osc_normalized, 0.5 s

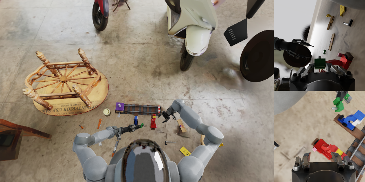R 441 -201 185, -17 38 -91, 79 60 11, 57. L 382 0 172, 26 -95 -15, -29 7 -95, 30. Camera 46 17 1541, 47 1 -88, 0 -100 -1

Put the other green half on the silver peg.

[0.119, -0.354, -0.111, -0.209, -0.141, -0.071, -0.19, 0.011, 0.113, 0.009, 0.035, 0.276, 0.092, 1.00]
